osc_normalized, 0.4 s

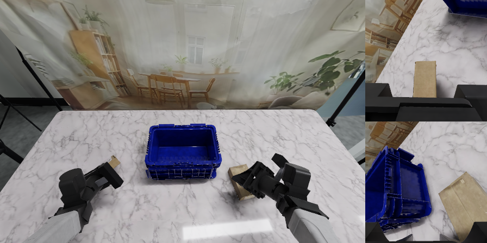R 357 -213 109, 72 40 -57, -15 -71 -69, 42. L 403 331 72, 87 -7 -48, -44 -55 -71, 27. Camera 102 -10 715, 68 1 -74, 2 -100 0

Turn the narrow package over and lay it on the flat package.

[0.162, -0.179, -0.070, -0.018, -0.010, 0.023, -0.13, 0.199, -0.046, -0.057, 0.177, -0.090, -0.189, 0.47]
